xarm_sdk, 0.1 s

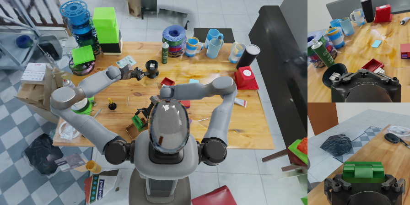R 272 168 93, -46 66 -59, 82 58 1, 94. L 611 97 199, 44 -71 -55, -90 -34 -28, 0. Camera -190 39 1229, 48 2 -88, 2 -100 -1
right.set_servo_cartesian([271.8, 167.8, 93.4, 179.4, -53.7, 125.9])
right.set_gripper_position(773)
left.set_servo_cartesian([611.2, 97.1, 198.9, -153.0, -51.6, -91.1])
left.set_gripper_position(0)

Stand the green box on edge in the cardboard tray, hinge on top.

right.set_servo_cartesian([255.5, 170.5, 87.1, 179.1, -54.9, 126.5])
right.set_gripper_position(434)
left.set_servo_cartesian([611.3, 97.0, 199.0, -153.0, -51.6, -91.1])
